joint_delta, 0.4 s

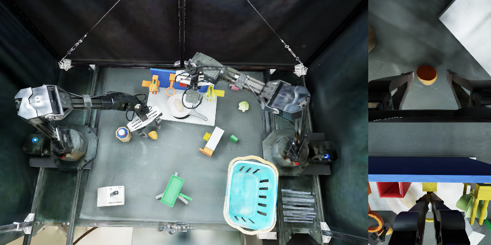R joints -32 25 -16 1 80 -115, 250 -55 138, 0 1 -100, -10 -99 -1, 0. L joints 24 10 33 -22 44 -89, 80 127 29, -21 -17 -96, 61 -79 1, 55. Camera -192 -20 1043, 30 0 -95, 3 -100 1

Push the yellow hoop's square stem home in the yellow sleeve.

L485515511488492500500
